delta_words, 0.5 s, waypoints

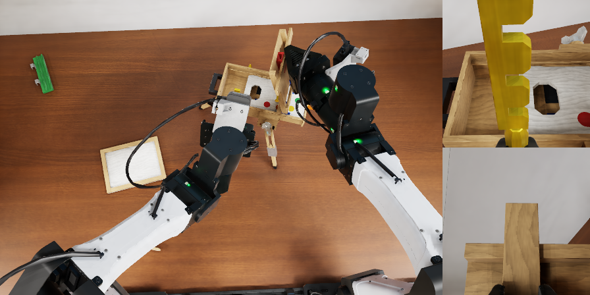R 136 599 432, -41 18 89, 29 95 -5, 17. L 30 677 348, 23 34 91, 97 -1 -24, 8. Camera 896, 0 93 37, 100 0 0

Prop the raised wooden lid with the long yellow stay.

R right 1 tipaway 0 close 17 L left 1 down 3 away 2 cw 1 close 8
